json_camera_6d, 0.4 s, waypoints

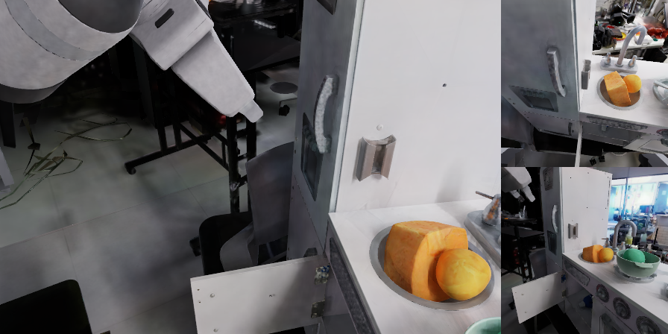R -12 -89 529, 59 56 59, 28 54 -79, 78. Camera 540, 0 -83 -56
{"arm": {"position": [-0.012, -0.089, 0.529], "rotation": [0.758, -0.631, -0.163, 0.279, 0.540, -0.794], "gripper": 0.078}}

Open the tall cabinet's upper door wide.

{"arm": {"position": [0.026, -0.090, 0.587], "rotation": [0.725, -0.639, -0.256, 0.193, 0.545, -0.816], "gripper": 0.058}}
